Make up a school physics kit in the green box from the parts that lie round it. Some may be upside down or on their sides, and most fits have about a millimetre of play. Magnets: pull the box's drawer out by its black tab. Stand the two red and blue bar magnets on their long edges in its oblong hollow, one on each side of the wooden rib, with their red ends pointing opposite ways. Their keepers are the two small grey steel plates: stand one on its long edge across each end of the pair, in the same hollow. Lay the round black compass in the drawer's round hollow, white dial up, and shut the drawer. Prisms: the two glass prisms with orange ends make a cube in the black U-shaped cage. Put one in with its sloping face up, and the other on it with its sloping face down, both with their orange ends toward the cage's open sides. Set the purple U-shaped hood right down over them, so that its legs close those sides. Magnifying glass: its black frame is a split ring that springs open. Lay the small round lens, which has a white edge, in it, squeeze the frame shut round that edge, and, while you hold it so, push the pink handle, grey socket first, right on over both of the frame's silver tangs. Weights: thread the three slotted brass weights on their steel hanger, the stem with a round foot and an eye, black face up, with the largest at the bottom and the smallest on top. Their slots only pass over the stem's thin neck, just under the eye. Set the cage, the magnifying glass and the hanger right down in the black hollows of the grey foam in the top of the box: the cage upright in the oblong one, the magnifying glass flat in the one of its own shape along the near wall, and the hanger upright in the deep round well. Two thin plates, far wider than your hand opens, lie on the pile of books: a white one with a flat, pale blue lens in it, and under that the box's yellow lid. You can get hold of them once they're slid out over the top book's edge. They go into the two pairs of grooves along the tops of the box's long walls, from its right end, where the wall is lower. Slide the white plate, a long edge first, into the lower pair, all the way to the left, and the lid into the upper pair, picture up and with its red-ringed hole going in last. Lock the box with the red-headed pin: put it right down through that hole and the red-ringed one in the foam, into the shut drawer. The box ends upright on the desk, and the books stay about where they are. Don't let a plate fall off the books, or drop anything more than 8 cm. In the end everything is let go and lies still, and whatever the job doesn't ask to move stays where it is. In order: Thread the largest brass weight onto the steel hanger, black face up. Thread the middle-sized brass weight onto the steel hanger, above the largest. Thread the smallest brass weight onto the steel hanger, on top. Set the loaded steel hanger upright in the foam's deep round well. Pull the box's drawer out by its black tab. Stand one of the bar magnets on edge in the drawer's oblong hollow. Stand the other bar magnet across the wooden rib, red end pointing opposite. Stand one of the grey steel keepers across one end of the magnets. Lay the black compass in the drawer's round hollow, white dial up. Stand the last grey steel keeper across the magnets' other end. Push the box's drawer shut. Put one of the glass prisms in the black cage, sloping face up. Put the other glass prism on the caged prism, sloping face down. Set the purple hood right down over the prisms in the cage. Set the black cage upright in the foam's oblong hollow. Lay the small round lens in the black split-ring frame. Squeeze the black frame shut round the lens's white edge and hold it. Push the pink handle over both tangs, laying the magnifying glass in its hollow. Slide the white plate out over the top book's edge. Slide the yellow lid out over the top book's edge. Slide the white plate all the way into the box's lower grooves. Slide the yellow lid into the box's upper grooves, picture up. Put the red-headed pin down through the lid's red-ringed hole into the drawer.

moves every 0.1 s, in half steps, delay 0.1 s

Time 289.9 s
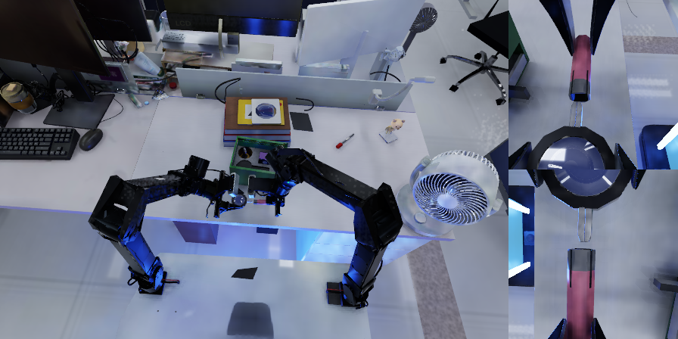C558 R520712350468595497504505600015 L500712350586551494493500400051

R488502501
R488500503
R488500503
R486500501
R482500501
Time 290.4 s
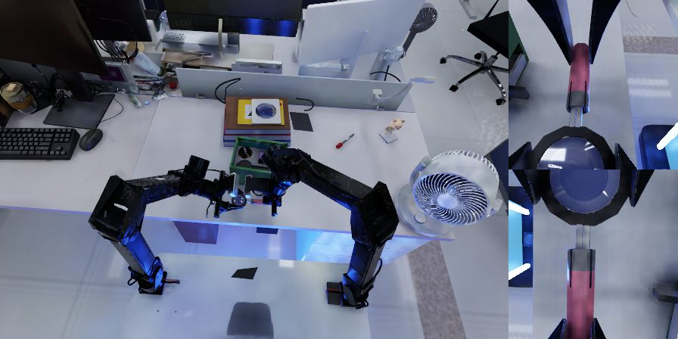C558 R518712350469595497504505600015 L500712350586551494493500400051

R484498501
R486498501
R486500501
R488500501
R490498501
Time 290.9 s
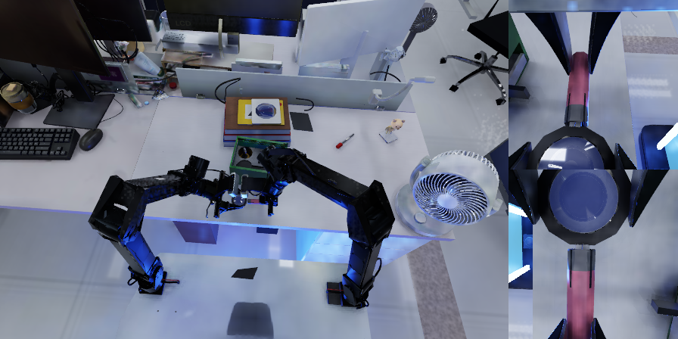C558 R515712350469595497504505600015 L500712350586551494494500400051

R490498499
R490498499
R490498499
R490498499
R490498499
R492498498
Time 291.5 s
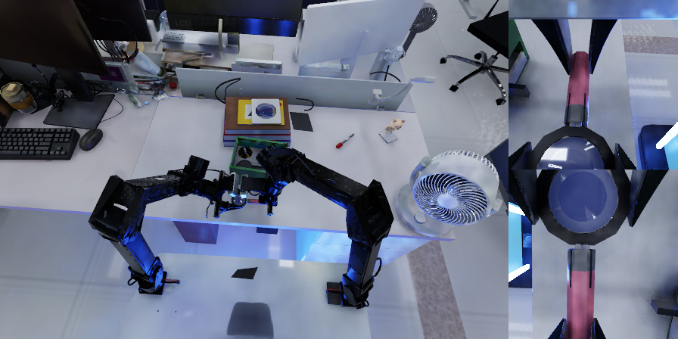C558 R515712350470595497504505600015 L499712350586551495494499400051

R492498498
R492498500
R492498500
R492498498
R494498498
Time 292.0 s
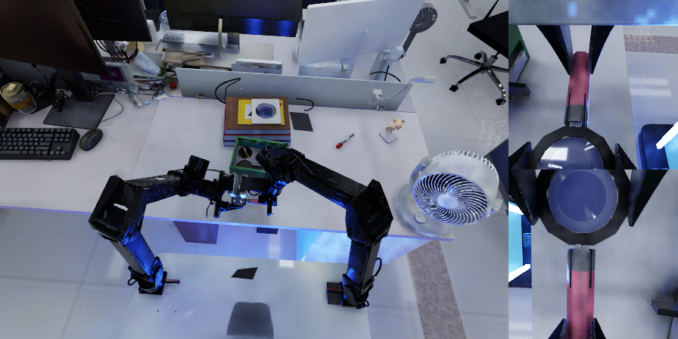C558 R515712350470595497505505600015 L499712350586552495494500400051

R490496499502500500490
R490496499
R490498499
R490498499
R490496501
R490496501 L502496500
R490496501 L502496500
R490496501 L502496500
R492496498 L502496500
R490496499 L500498500
R490496501 L496498500
R490496501 L496496500500502498514
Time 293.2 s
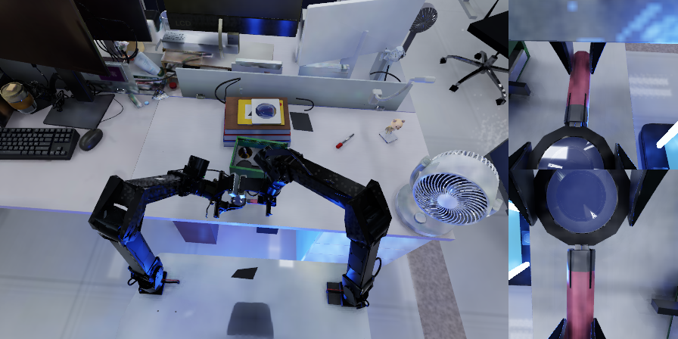C558 R515713350472596498506504600015 L499712351585552495494500400051

R492496498 L498498500500502498508
hold
R508502502 L496504500
R508502504 L496506500
R508502504 L496506500
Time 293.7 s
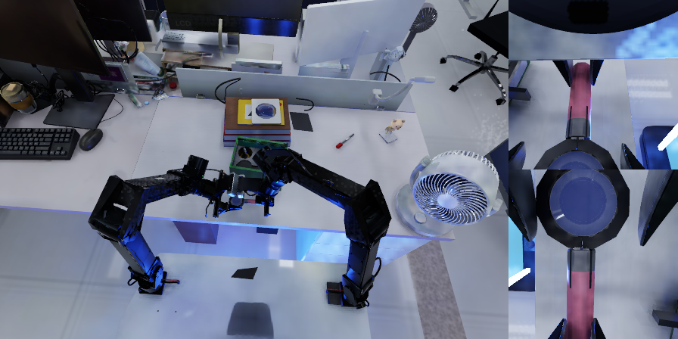C558 R512712350469595497505505600015 L499711350587550494493501400059

R508502502 L496504500
R508502502 L496504500498498494500
R508502502 L496504500497498484500
R506500502 L498502500497500476500
R504500502 L500500500497500474500
R504500502 L502496500497500484500
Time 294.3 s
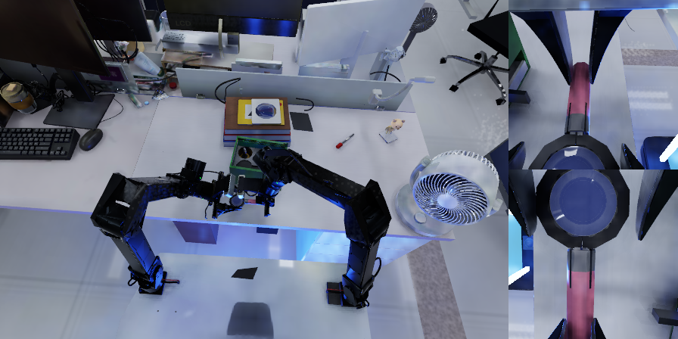C558 R513712350470595497505504600015 L499712350592540494493501400059

L500496500498500492500
L498498498498500498484
L498500498498500498484
L498500500498500498492
L498500500498500498493
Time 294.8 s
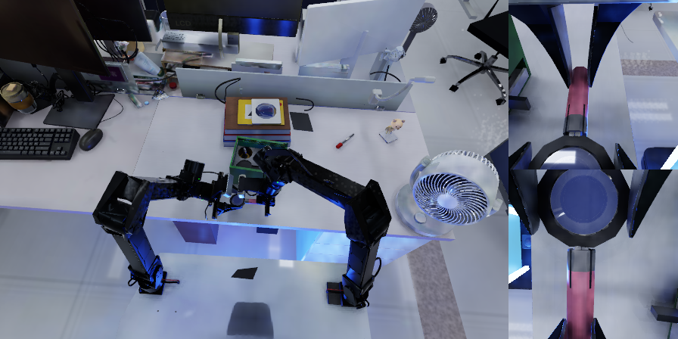C558 R513712350471596498505504600015 L499712350593537493493501400051

L500500500500500500493
L500500498
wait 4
R494500500
R488500501
R484500501
R480502501
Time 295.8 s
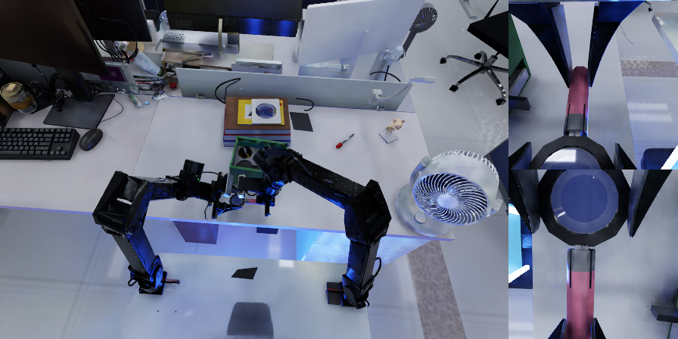C558 R513712350471596497505504600015 L499711350593537493493501400051

R482502501
R486500499
R486500499
R486500499
R486500499
R486500501
R486500501
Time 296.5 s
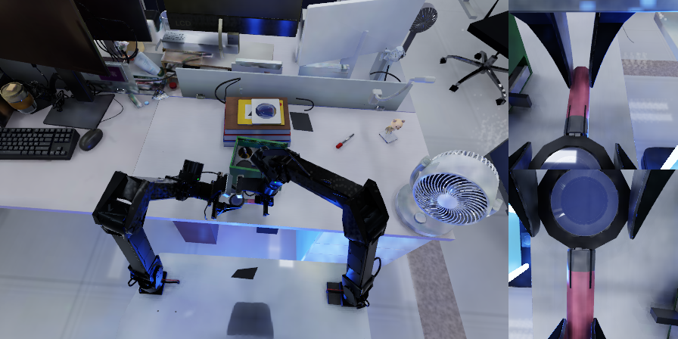C558 R512712350472596498505504600015 L499712351593537494493501400051

R488498499
R488498499 L502496500
R488498499 L502496500
R490498499500498506490 L502496500
R490498501 L502496500
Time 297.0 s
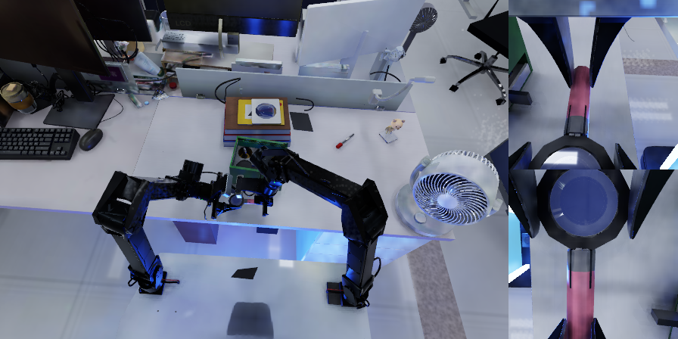C558 R512713350473596498506504600015 L498712351592538494494500400051

R490496501 L502496500
R492496498 L504496498
R492498498 L504496498
R492498498 L498496500
R492496498 L492496498
R492496498 L490498499
R496498498 L494498498500502498518
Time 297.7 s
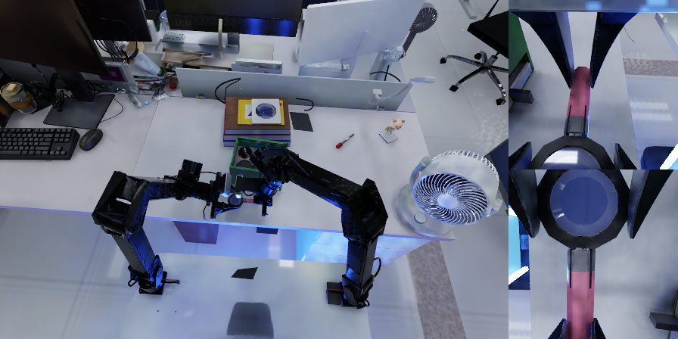C558 R511713351471596498506504600015 L498712351593537494494500400051

L498498500500500500518
R508502500 L498502500500498500511
R526506507501504488490 L496504502
R524506507501504488490 L496504502
R516504505502504492490 L494504502
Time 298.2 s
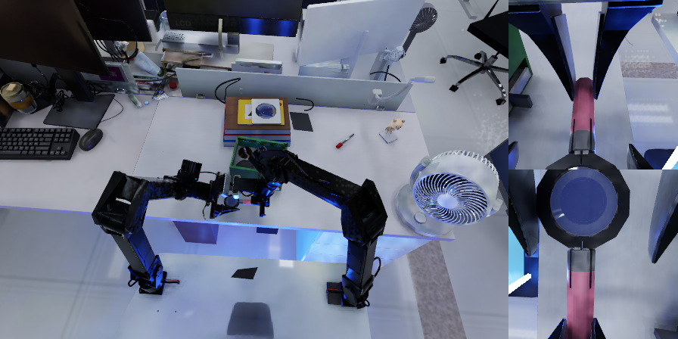C558 R509712350468595496504505600015 L498711350593536494493501400068

R510502503 L496504502
R504502502 L496504500
L498504500
L498504502
L498504502
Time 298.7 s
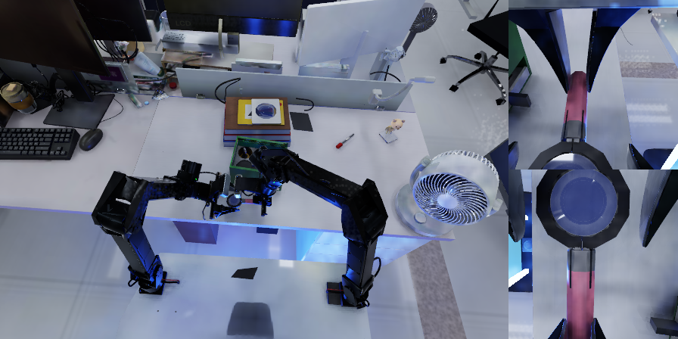C558 R510712350470595498505504600015 L498711350593536493493501400068

hold
hold
R482476499500494508490 L470494502
R462454498501488516490 L440488503498496502500
R460456496501486518490 L450486501
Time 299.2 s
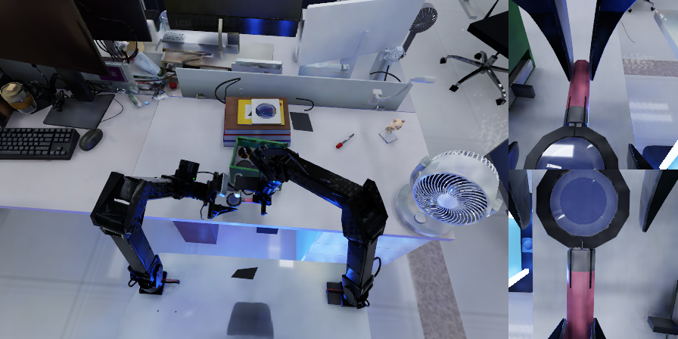C558 R509710351468595498504504600015 L494712351593538496495500400068

R459454490499484518490 L462484494498492500500
R457446490501482520490 L460482496496484500500
R451440490501482522490 L456482500496478502500
R453438486501480522490 L462486502494476504500
R455436482501478524490 L468488502492476506500
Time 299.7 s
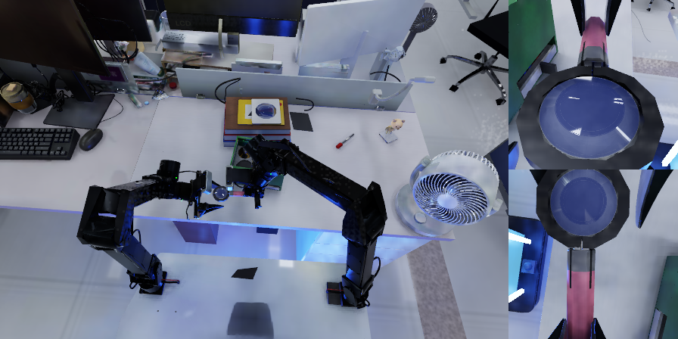C558 R500697351455589496492501600015 L482708352592540506507499400068

R457442482499480522490 L470490504492476504500
R479456513499490512490 L466490506492472504500
R500468546500500504490 L462488506492466506500
R510488542 L472492505494476506500
R522502541498506494490 L474492505494478504500
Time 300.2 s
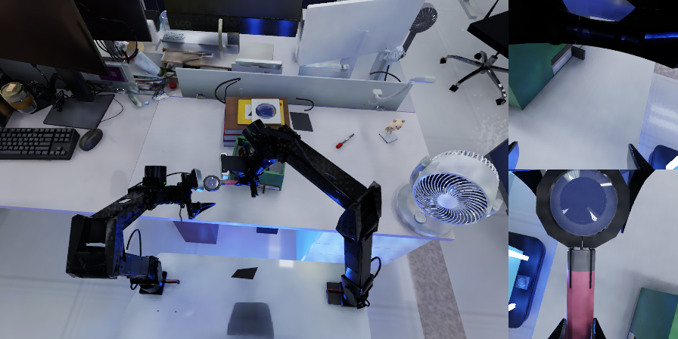C558 R496685357447584495487497599015 L474704352585545526531495405068

R528510547497510490490 L470492504492476504500
R535514554499514488490 L470492504492474504500
R543516556499514486490 L470494504492474504500
R545516556497514486490 L468492502492472506500
R545516550497512488490 L468492504492474506500
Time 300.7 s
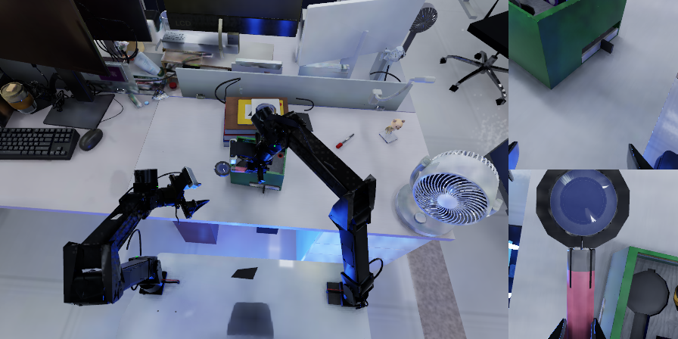C558 R503687368453588499496499600015 L468702353578549539548494412068

R549518548497514488490 L468492504492474504500
R553518547497514486490 L466494502492472504500
R548518546497512486490 L468492502492474504500
R538540534495512488490 L466492504492472506500
R529560525493512490490 L462490504492470506500
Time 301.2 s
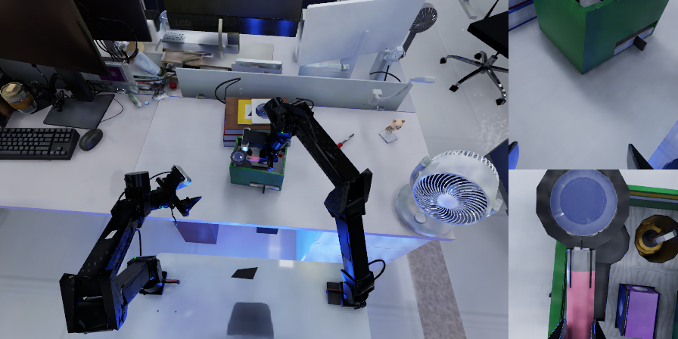C558 R515691380463593503509501600015 L460700354566555552565493425068

R517558519496510494490 L468490506494474504500
R503562512498506496490 L464488506492470504500
R492566504 L456484506492466506500
R490544501 L450480507492460508500
R492514502 L450482505492460508500
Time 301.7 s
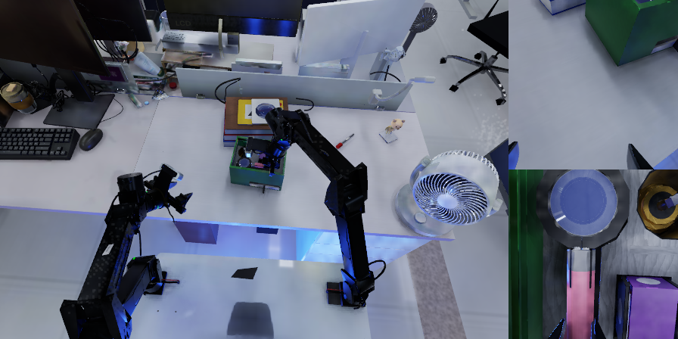C558 R518706382468595501514504599015 L451697354549561563582493443068

R494496504 L448482505492460508500
R496498500 L448482507492460508500
R496498500 L450484507492462508500
R496498500 L458484504492466506500
R496498500 L466486504494472506500
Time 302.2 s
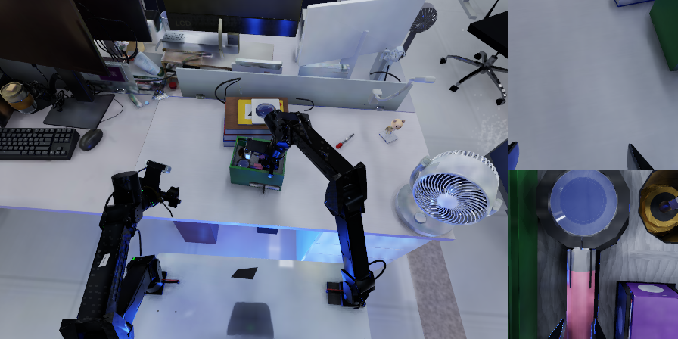C558 R518707382468595501514503599015 L440694355524568570596496471068

L480490503498484504500
L482492503500486502500
L482490505500486502500
L480488505498486504500
L480488505498486504500
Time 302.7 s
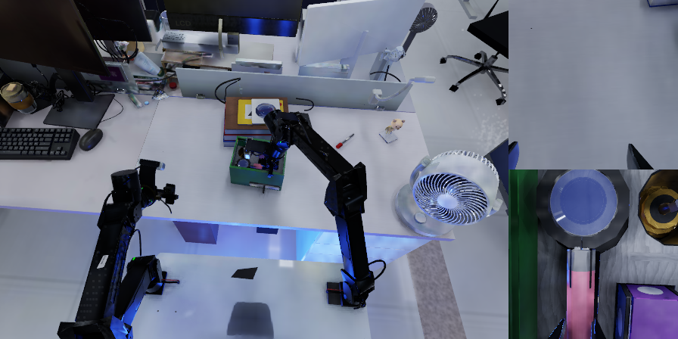C558 R517707382467595502514503599015 L435693355512570570599498484068

L482490505498486504500
L482490505498486504500
L488490505500492502500
L492492504
L498494504
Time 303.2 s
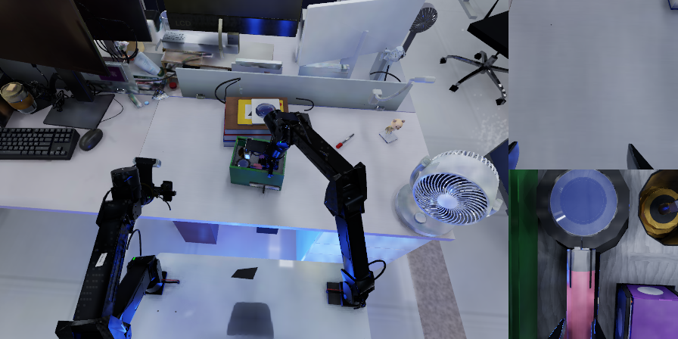C558 R517707382467595502514503599015 L432691356505572570600500492068

L498494504
L498494504
L500494504
L500494504
L500496502
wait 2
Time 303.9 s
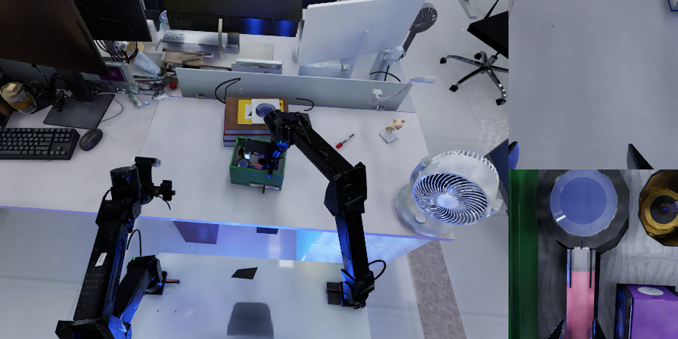C558 R517707382467594502514503599015 L432691356505571570600500492068

hold
R502502500498502500490
R502504500
R502504500
R504504500
R504504502
R504504502
R502504500
R502502500
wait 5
R502504500
R502504500
R502504500
hold
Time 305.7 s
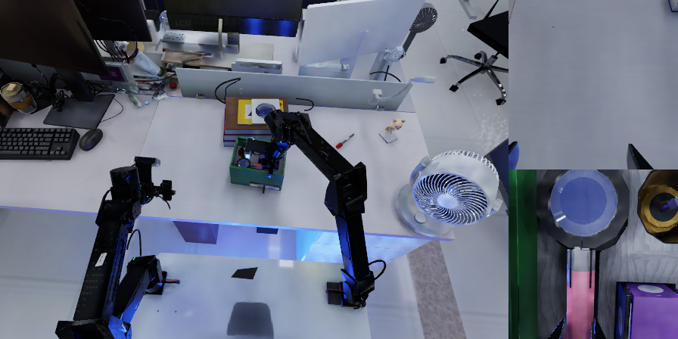C558 R518708382467594501515504599015 L432691356505571570600500493068

hold
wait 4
R502502500
R504506500
R504502500
hold
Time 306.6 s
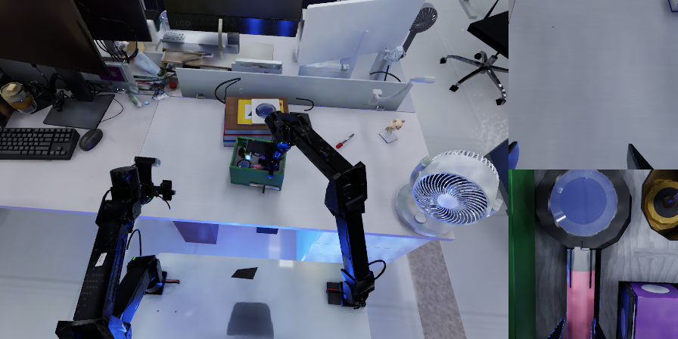C558 R518709382467595501515505599015 L432691356505571570600500493068

R500498502
R500502500
R500504500
R500504500
hold
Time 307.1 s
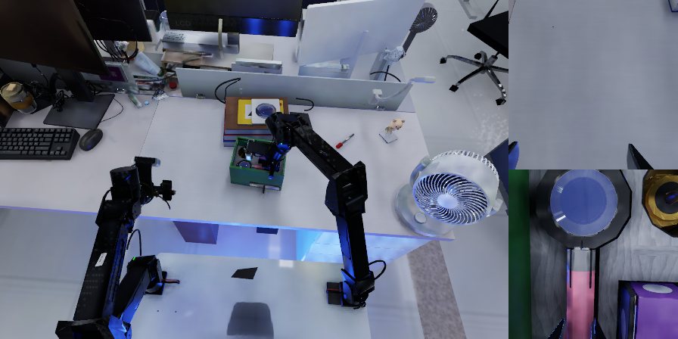C558 R519710382467595501515505599015 L432691356505571570600500493068

hold
R498496502
R496496500
R494496500
R494496502
R496498502
R498504500
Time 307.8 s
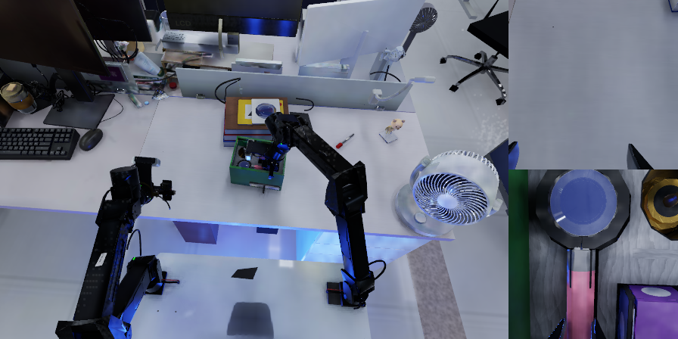C558 R518710382467594501515504599015 L432691356505571570600500493068

R498504500
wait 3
R498502500500502500514
R498502500500502500505
hold
hold
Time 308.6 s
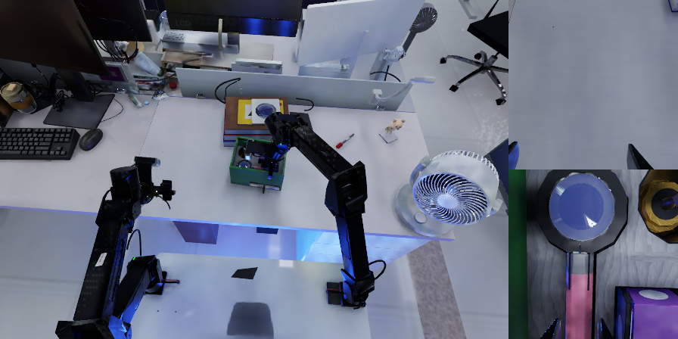C558 R518710383467594502515503599022 L432691356505571570600500493068

hold
hold
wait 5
R504472500 L517500525502502498488
R506444498 L537502548504504496488
R504446500 L532500546504502496493
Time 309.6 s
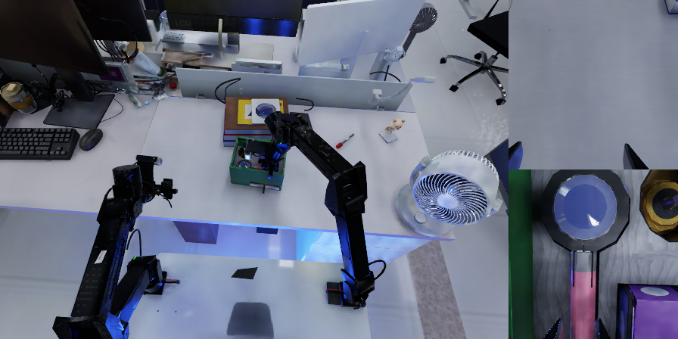C558 R518706383467594502516504599020 L436691360507571570600499490057

R522452499502508500500 L532496546504500494487
R540450500502516502500 L539496554504502494488
R548442504504520502500 L543498558506502494494
R554452505506524502500 L543498560506502494500
R558464501506526502500 L543496562506504492500
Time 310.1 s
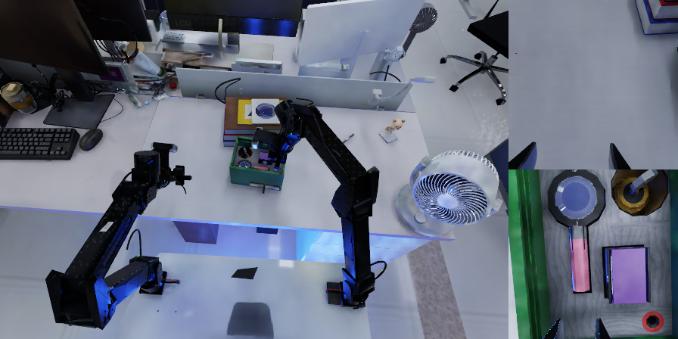C558 R524695383466594507525502597020 L445692371513569571599495487045

R558468505506526502500 L543496560506504492500
R558468505508526504500 L545496560506504494487
R560472501508526504500 L547496560504504494487
R558472499510526503500 L543498558504504494493
R558474497510528503500 L543498558504504492487
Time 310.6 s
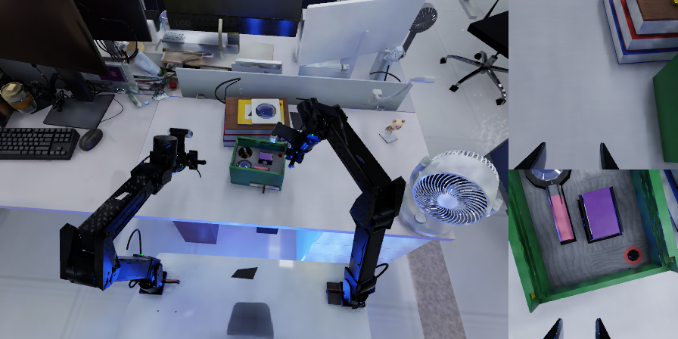C558 R540687381466592518546499589020 L457692387520566572598489483033

R558476495510528503500 L545498560504504492487
R556478495508526504500 L545498558506504494493
R554480493510526503500 L547498558506504494488
R556484489510528503500 L547498558504504492489
R553484487510526503500 L545496556504504492494
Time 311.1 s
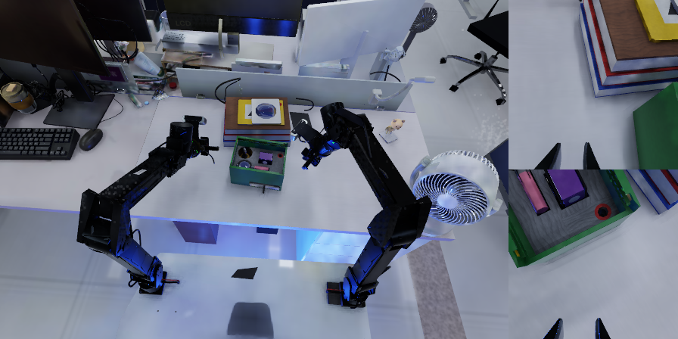C558 R552683377468590529562497578020 L466692400525564573597486480012

R553484487510526503500 L547496556504506492491
R551488483508528504500 L549498558504506492492
R551490483508528504500 L547500556504506494500
R549492483510526503500 L547498554504506494500
R549494481510526503500 L549498556504506492500
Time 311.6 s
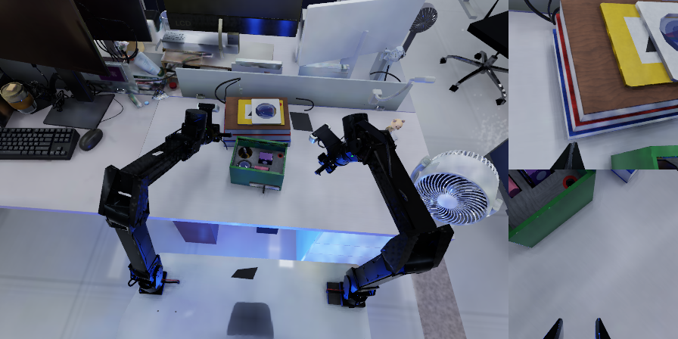C558 R564680371473588540577495563020 L477692414530560574595481476000

R547496482510526503500 L549498554504506492500
R547498480510528503500 L549498554504506492500
R547500478510528503500 L549498556502506492500
R543500480512526503500 L547498554502506494500
R541504478512526503500 L547502550502508494500
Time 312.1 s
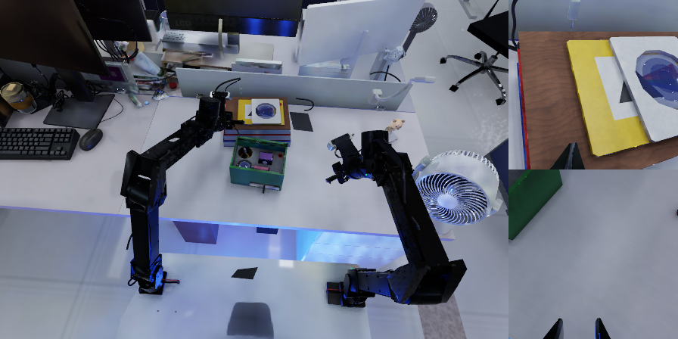C558 R574681364479584550589495546020 L489692429537556574593476472000

R543506478512526503500 L547504552502508494500
R541506478510526503500 L547504550500506494500
R545512472512530503500 L540516542500506494500
R548518465514536505500 L536526536500506494500
R535510480510526503500 L521522521
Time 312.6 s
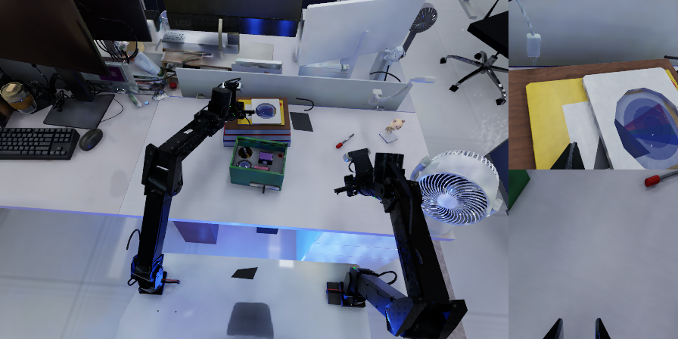C558 R584684355488579560597496525020 L499694442543552574590472467000

R531510486510522501500 L510508505
R531514484512522501500 L504494500
R531514480512522501500 L504494498
R524506491510516501500 L504496498
R520504495508514502500 L504496498
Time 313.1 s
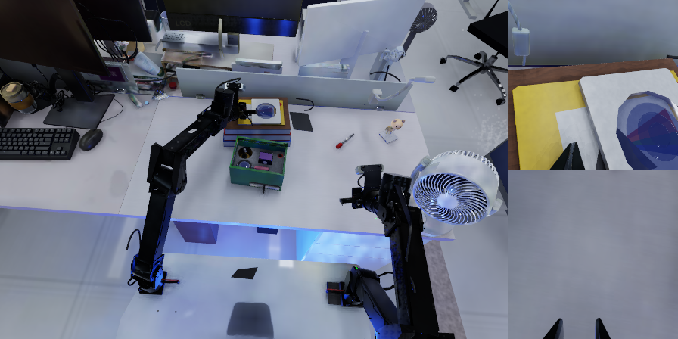C558 R590688348497575566600498507020 L501696444544552573590471467000

R518506495506512502500 L502496498
R516506495506512500500
R514504497506510500500
R516504499506510500500
R516504499506510500500
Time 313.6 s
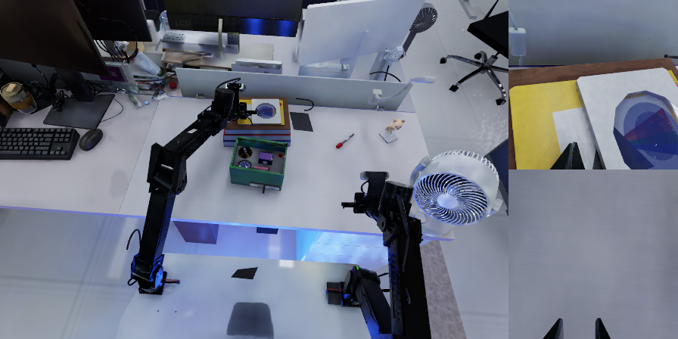C558 R593690346501573569600500499020 L501696444544552573590471467000

R516504497506510500500
R514500499506508500500
R510498503504504498500
R506496506
R506496506
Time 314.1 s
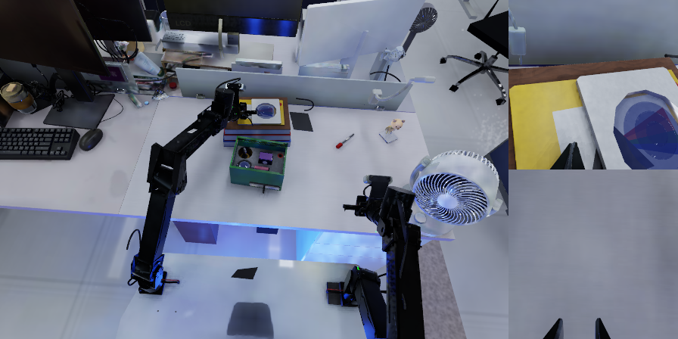C558 R594691344503571570600501495020 L501696443544552573590471467000

R506496506
R506496506
R504496506
R502498504
hold
hold
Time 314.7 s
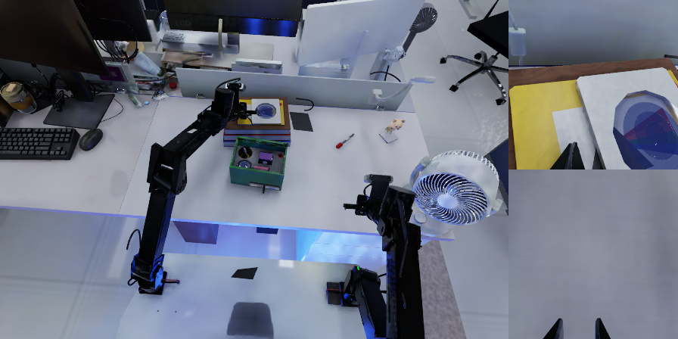C558 R595691345504570571600500494020 L501696443544552573590471467000

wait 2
L506510500
L512520499
L516528501
L518534501
L510532501
L502522502
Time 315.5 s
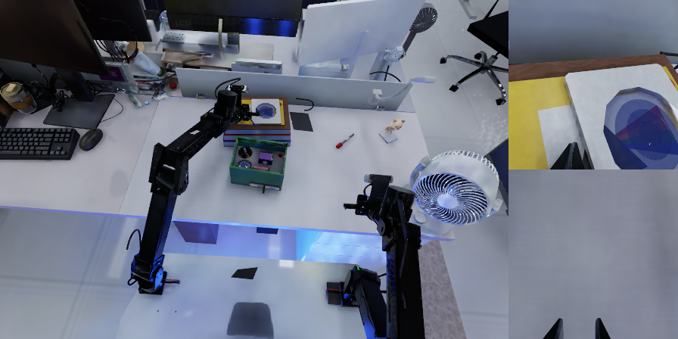C558 R595691345504570571600500494020 L504698443545551573589471465000

L498514504
L498514504
L504514504
L510514503
L516512501
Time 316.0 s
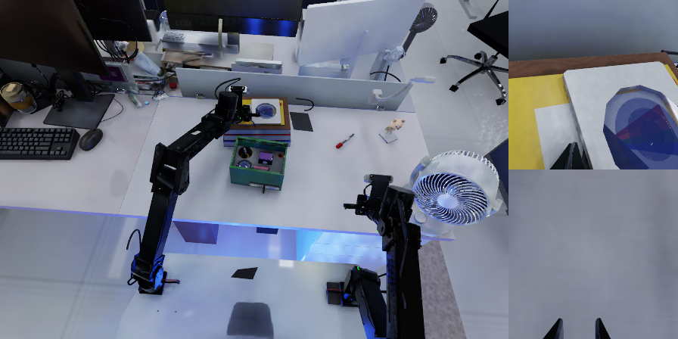C558 R595691345504570571600500494020 L505699443545551573589471465000

L520512499
L520514497
L520514497
L522512497
L524514497
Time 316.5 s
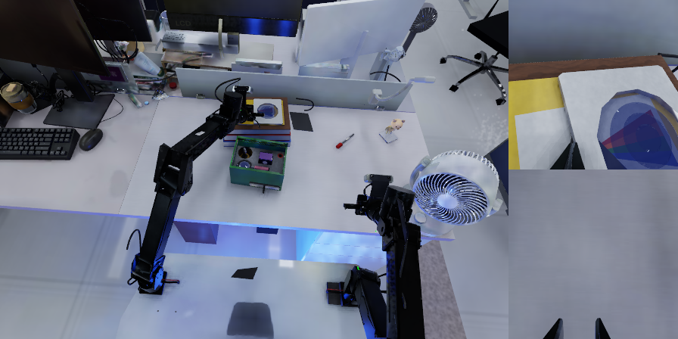C558 R595691345504570571600500494020 L508699444544551574590471466000

L524514497
L524512497
L522514497
L522514497
L516514497
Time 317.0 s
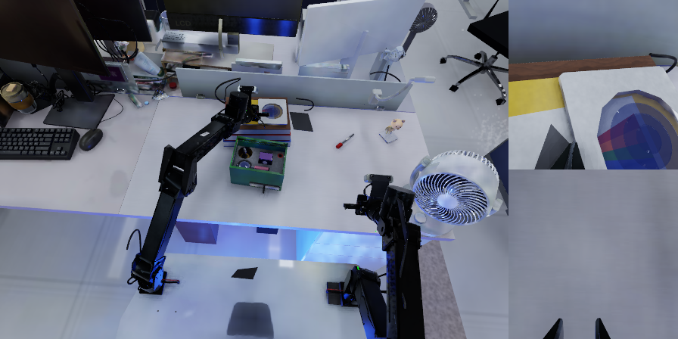C558 R595691345504570571600500494020 L513699444544551574590471466000

L516512497
L516512497
L516514497
L518514495
L518512497
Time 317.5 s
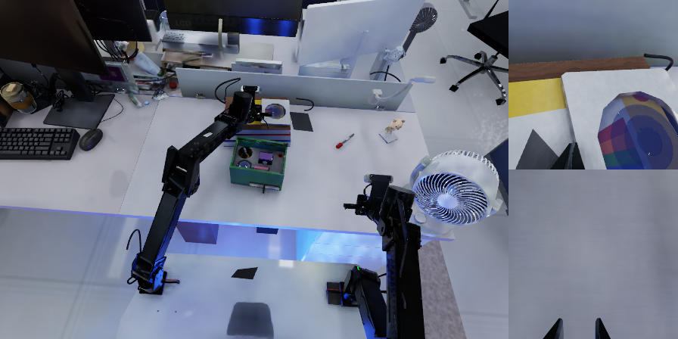C558 R595691345504570571600500494020 L516699444544551574590471466000

L516512495
L512514495
L506514498
L504514498
L504514498
